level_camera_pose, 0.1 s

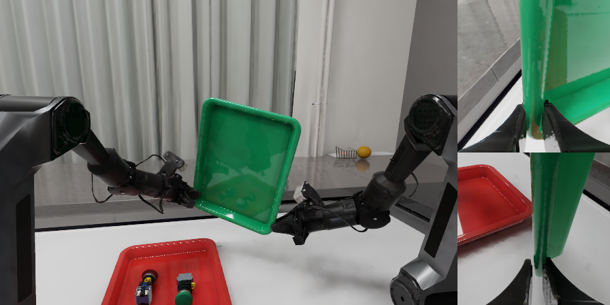R 122 314 582, -83 38 39, 38 -11 92, 7. L -99 258 668, 59 41 69, 67 23 -71, 14. Camera 434, 0 21 98, 100 0 0
R530579396417538539538489592007 L475565417559541569567523429014

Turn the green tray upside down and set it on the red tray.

R531572406417531547538469587000 L475555424560525576567535435000
